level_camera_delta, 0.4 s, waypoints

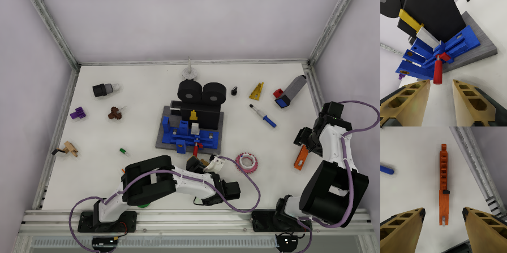R 424 872 404, 15 97 20, 85 -3 -53, 63. L 10 920 377, -22 37 90, 72 68 -10, 39. Camera 966, -2 87 49, 100 2 0

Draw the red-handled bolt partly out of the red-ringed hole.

R500500500500500500499 L494495503503500504499
